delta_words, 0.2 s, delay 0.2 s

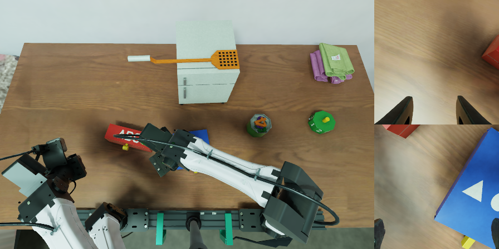R -43 695 137, -12 98 13, 80 2 60, 89. L -355 657 113, -22 81 54, 93 0 38, 37. Camera 794, 1 94 34, 100 -1 0

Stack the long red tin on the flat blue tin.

R left 113 up 17 away 68 tipaway 6 ccw 36 tipleft 6 open 1 L left 1 down 1 near 2 tipnear 1 ccw 1 open 1
